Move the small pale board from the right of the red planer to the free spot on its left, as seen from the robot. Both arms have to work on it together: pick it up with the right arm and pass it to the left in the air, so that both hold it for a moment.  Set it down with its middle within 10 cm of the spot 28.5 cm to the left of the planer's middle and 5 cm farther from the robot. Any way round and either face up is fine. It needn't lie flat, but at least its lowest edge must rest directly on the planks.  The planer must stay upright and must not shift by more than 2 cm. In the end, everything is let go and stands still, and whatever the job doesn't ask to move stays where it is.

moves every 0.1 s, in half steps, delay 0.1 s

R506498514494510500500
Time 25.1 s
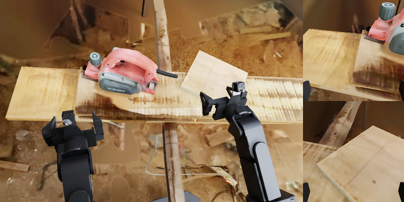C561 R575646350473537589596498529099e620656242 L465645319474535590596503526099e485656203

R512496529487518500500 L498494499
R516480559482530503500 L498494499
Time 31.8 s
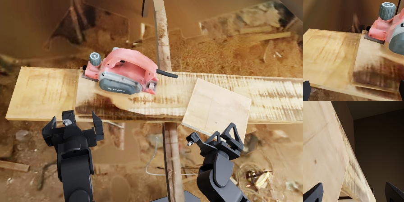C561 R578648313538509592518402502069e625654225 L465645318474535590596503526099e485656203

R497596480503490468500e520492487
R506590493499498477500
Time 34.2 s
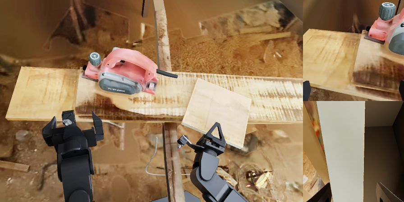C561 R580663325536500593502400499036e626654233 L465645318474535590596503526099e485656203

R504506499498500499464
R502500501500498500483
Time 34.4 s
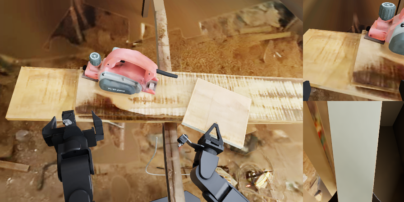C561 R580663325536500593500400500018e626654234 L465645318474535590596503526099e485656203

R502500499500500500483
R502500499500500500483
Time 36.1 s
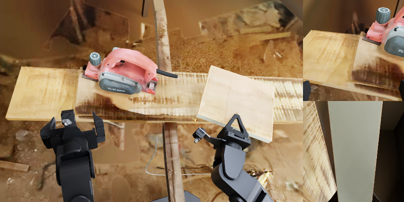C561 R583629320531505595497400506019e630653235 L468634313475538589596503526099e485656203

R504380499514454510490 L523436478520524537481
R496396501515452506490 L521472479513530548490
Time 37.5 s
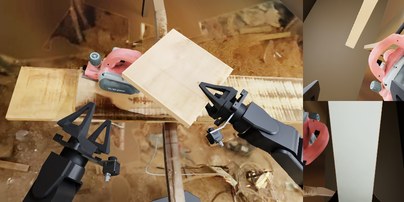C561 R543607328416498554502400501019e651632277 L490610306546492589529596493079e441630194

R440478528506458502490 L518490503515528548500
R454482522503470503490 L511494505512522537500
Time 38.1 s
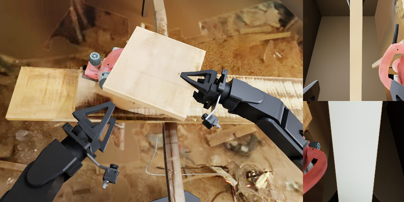C561 R534607333406501533500400501019e648627288 L495607305562498578501600501079e433623200

R488472492503496509490 L489510507
R487474494504498507490 L489510507
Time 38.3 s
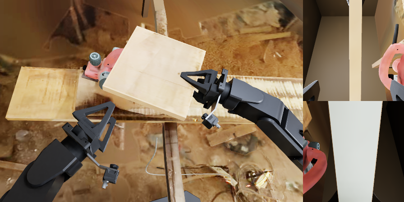C561 R534607333405500533500400500019e648627288 L495607306562499578501600501079e432623200

R489474495504498507490 L491508508
R487474494504498507490 L494504505
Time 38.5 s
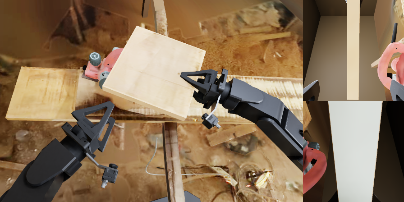C561 R534607333405500533500400500019e648627288 L494607306562499579501600500079e432622200

R489476495502498507490 L497502503
R488474492502498507490
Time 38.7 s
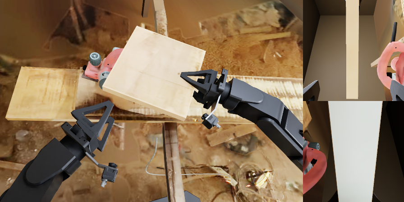C561 R534607333405500533500400500019e648627288 L494607306562499579501600500079e432622200

R487474494504498507490
R488472492503496509490
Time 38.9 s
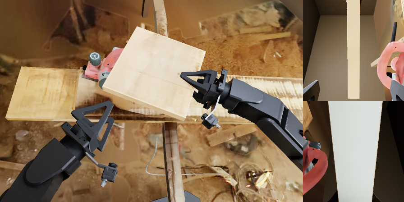C561 R534607333406501533500400501019e648627288 L494608306562500579501600500079e432622200

R488472492503496509490
R487474494504498507490
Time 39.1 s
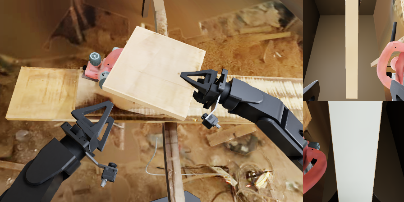C561 R534607333406500533500400500019e648627288 L494608306561500579500600500079e432622200

R489476495504498507490
R488474492504498507490
R489476495502498507490 L512500516500500500481
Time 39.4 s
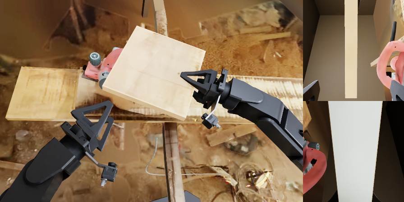C561 R534607333406500533500400500019e648627288 L494608306561500579500600500079e432622200

R488476492502496507490 L522498530500500500481
R488474492504498507490 L534494546501502498489
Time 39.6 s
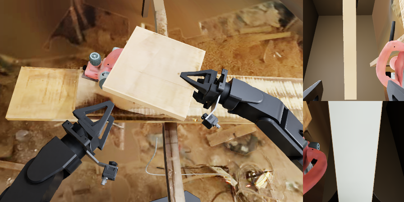C561 R534607333406500533500400501019e648627288 L495608309561501579498600500059e433623204

R489474495504498507490 L541496550
R488474492504496507490 L543496552500502494500
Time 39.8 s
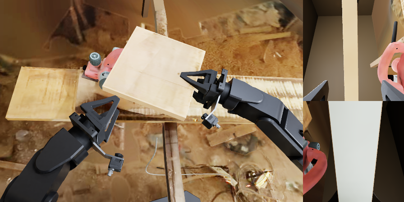C561 R534607333406500533500400501019e648627288 L499608314562501579498600500059e434626210

R489474495504498507490 L541498552
R489474495504498507490 L534498541
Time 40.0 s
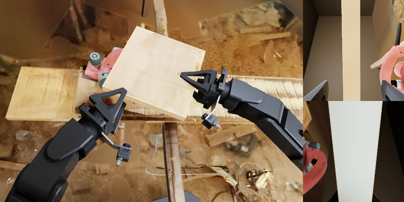C561 R534607333405500533500400501019e648627288 L503608319562501578500600500059e436628216

R489474495504498507490 L526498533
R489474495504498507490 L514500517499500498460
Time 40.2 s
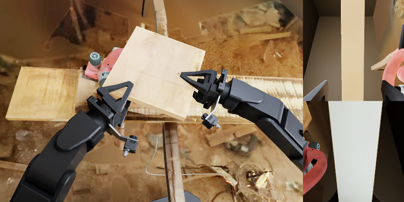C561 R534607333405500533500400501019e648627288 L505608322562500578500600500059e438629220

R489474495504498507490 L508498507499500498460
R489474495504498507490 L506498500501500498460
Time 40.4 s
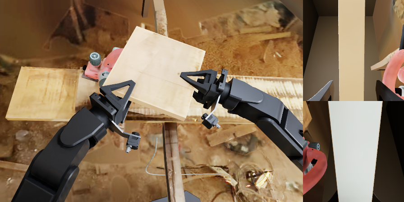C561 R534607333405500533500400501019e648627288 L505608323562501579500600499026e438630222

R489474495504498507490 L506496500501502498474
R490472493504498507490 L507500498501502498482
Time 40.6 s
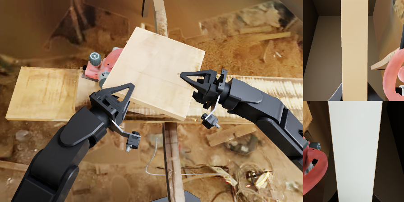C561 R534607333406500533500400501019e648628289 L505607323562500579500600500019e438630222

R490474493504498507490 L506500500499502498482
R490478491502498507490 L507504498499502498482
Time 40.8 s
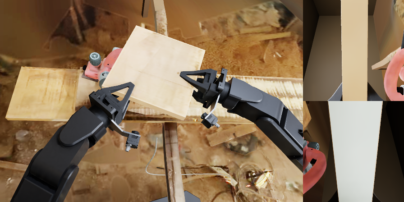C561 R534606333406500533500400500019e647628289 L505607323562500579500600500019e438629222

R492478491502498507490 L509504498
R493480489503496505490 L509506497
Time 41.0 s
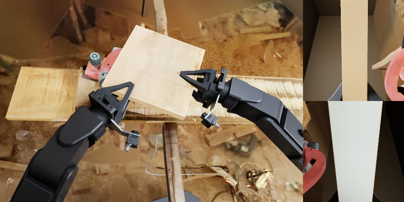C561 R534606333406500533501400500019e647628289 L505607323562500579500600500019e438629222

R493480489503496505490 L509506497
R492480491503498505490 L509506497
R492480491503498505490 L509506497
R493480489503496505490 L509506497
R493480489503496505490 L509506497
R492480491503498505490 L509506497
R494480492503498505490 L509504497
R493480489503496505490 L509504497
R493480489503496505490 L509504497
R494480492503498505490 L509504497
R494480492503498505490 L509504497
R492490491503498505540 L509494497
R493498489503496505540 L509486497
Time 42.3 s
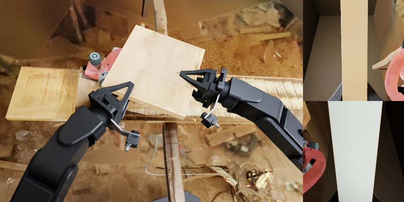C561 R534606334406498533502400500024e647628289 L505607324561500579500600500019e438630222

R493510489501496504540 L507476496
R497528491498498499540 L503464497
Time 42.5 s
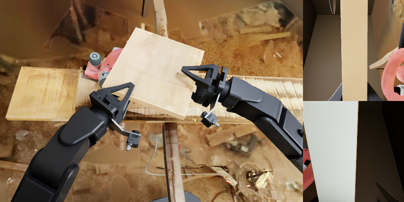C561 R533603333405494532505400497059e647628289 L505608324561503579500600496019e438630223

R517536486495500496540 L480460490506502500490
R539536482493500496528 L458460481509502498490
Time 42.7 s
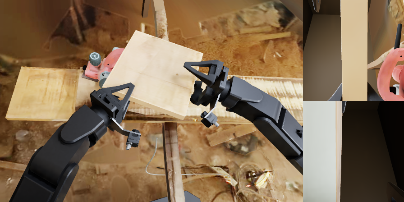C561 R533602332405492532507400496089e647629288 L506609323563505577500600493019e438629223

R570542475492500491511 L409462475511496499490
R593540474495502490500 L371472476510490501490
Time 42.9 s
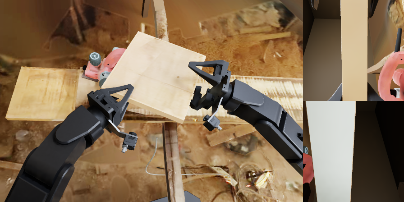C561 R537603330405491531509400497099e652628284 L500606321564502577501600496019e435626218

R595536474495502490500 L353488488506482502490
R584536471493500489500 L348494500504476501490
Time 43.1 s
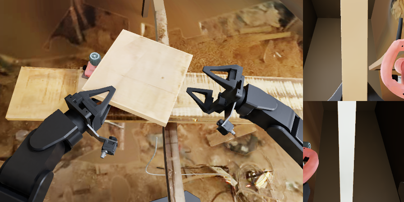C561 R546604328405491531509400496099e659624279 L488607318562503578501600496019e431622211

R565532478495502490500 L344492504506476502490
R551532484495502490500 L344490504506478502490
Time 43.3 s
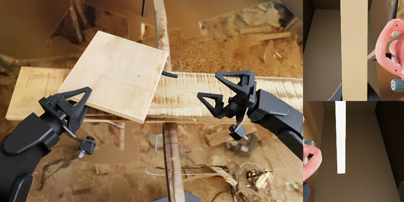C561 R553605326406491532508400496099e665621274 L474610319556503583501600495019e429619205

R527530487494500492500 L344488504506478502490
R514528494495500490500 L344488504506476502490
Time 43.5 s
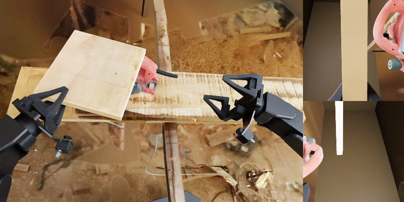C561 R555605325406491532508400496099e667620272 L461611319552504586501600495019e427616201

R507526496494500492500 L343486503508476502490
R509524497494500492500 L343484501508476502490
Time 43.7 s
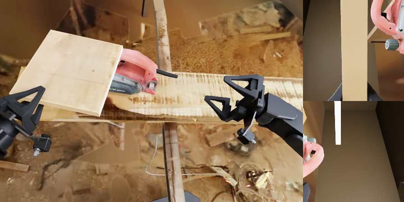C561 R555605325406491532508400496099e667620272 L447613319546504589501600496019e426614199

R509526497494500492500 L343494501506474502490
R509526497494500492500 L345502502508474502490
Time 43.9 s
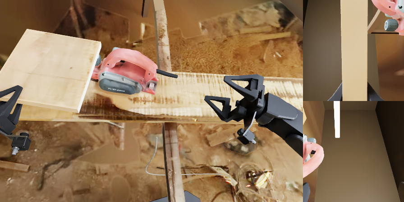C561 R555605325406491532508400496099e667620272 L435615319540504591501600495019e426613198

R509526497494500492500 L368526502508478502490
R509526497494500492500 L388544504507480504490
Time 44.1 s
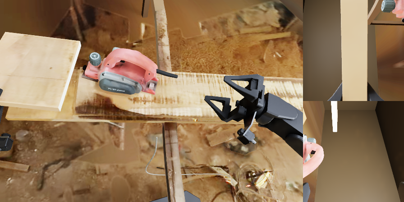C561 R555605325406491532508400496099e667620272 L422621318535504594500600495019e426613199

R509526497494500492500 L429564508508488502490
R509526497494500492500 L466582511508494500490
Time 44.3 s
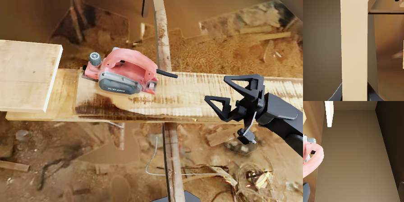C561 R555605325406491532508400496099e667619272 L415629318531504595499600496019e428616201

R509526498494500492500 L486588512507496498490
R507522498496500493500 L491590510507496498490
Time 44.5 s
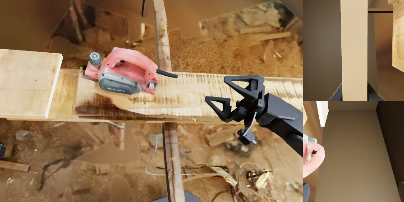C561 R556606324405493531506400497099e668619271 L416642318531504595501600496019e431621204

R504514499 L486570511506496502490
R502514499 L482552511506494502490
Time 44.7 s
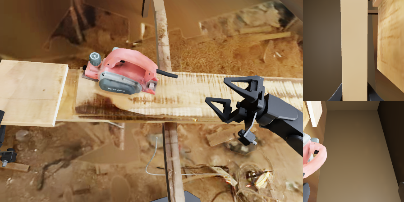C561 R556606324405493531506400497099e668619271 L417654318531504595501600495019e434625207

R502512499 L482526511508496502490
R502512499 L480508513510496503490
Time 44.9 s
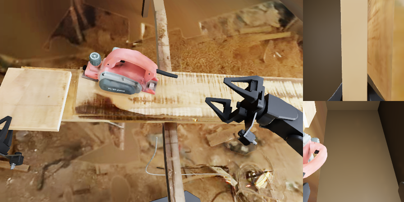C561 R556606324405494531506400497099e668619271 L417661318531505595502600494019e436628210

R502512499 L479500515510496503490
R502512499 L481500515510496503490
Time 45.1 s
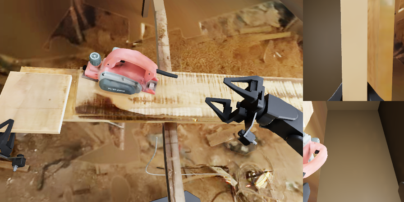C561 R556606324405494531506400497099e668619271 L416664318531504595501600495019e437629212

R502512499 L485504514508496502490
R502510499 L486506512508496502490
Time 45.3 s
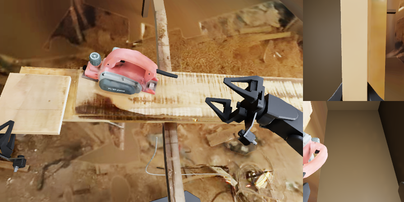C561 R556607324405494532505400497099e668618271 L416667318530503595501600496019e438630215

R502506501 L484508512506498502490
L485512510
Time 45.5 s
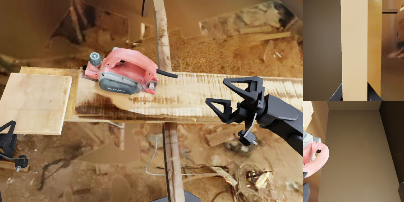C561 R556607324405495532505400498099e669618271 L416668318531501595500600499019e439631217

L485504510
L488500507
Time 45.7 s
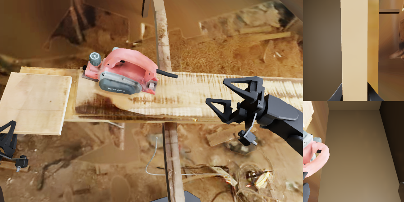C561 R556607324405495532505400498099e669618271 L416669319531500595500600500019e439631219

L489498503
L491496502
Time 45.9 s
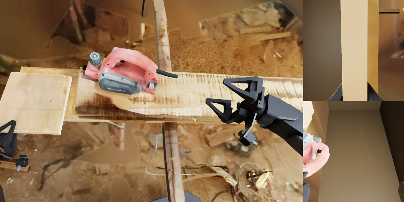C561 R556607324405495532505400498099e669618271 L415669319531500595500600500019e439631220

L489498501
L489496501
L491498502
L491496502
L491496502
L491496502
L491496503
L491496503
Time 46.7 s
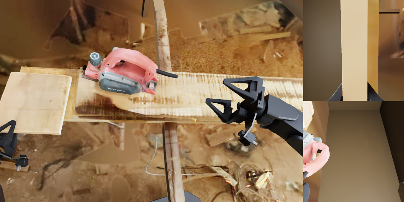C561 R556607324405495532504400498099e669618271 L415669320531500595500600500019e439631220

L491498502
L491496502
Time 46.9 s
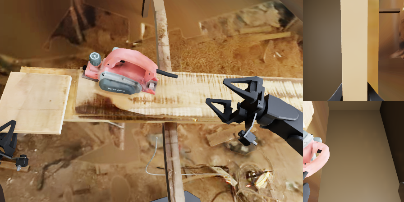C561 R556607324405495532504400498099e669618271 L415669320531500595500600500019e439631220

L491498502500496500537
L491496502500496500537
L494496500502498501532
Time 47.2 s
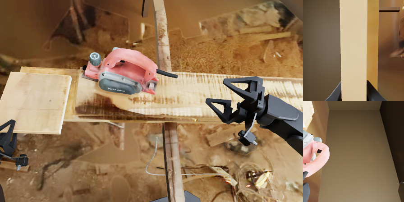C561 R556607324405495532504400498099e669618271 L415669320530501596500600499043e439631220

L496494501501500502512
L496496501
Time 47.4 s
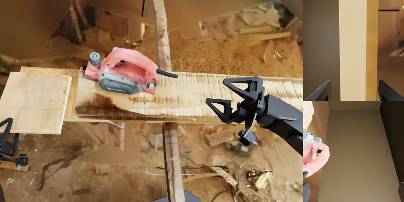C561 R556607324405495532504400498099e669618271 L415669320529501596500600499054e439631220

L496494501
L496492501
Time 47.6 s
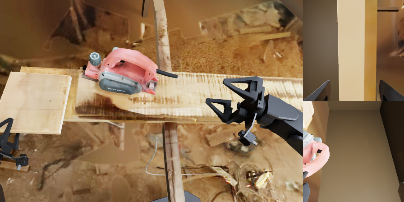C561 R556607324405495532504400498099e669618271 L415669320529501596500600499054e439631219

L496492499
L506492479
L518490460
L535492431
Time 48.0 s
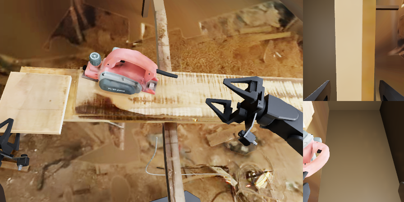C561 R556607324405495532504400498099e669618271 L418672317529502596501600497054e440632215

L532480422
L523472438505502504500
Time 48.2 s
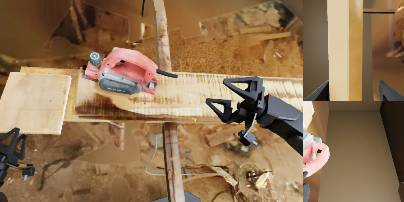C561 R556607324405495532504400498099e669618271 L421673309529503596501600496054e441633207

L518470460508502502500
L504468487508502500460
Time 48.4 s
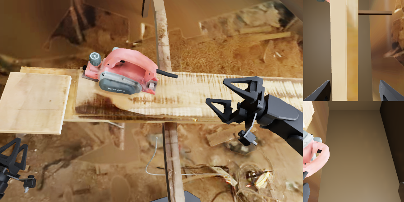C561 R556607324405495532504400498099e669618271 L424673304530504595501600496054e441633201

L495470496508500502460
L488474498505498504460
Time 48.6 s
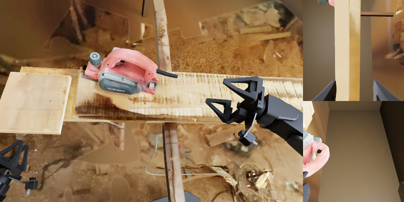C561 R556607324405495532504400498099e669618271 L425673304530503595501600497021e441633200

L490476499505500504479
L490478497
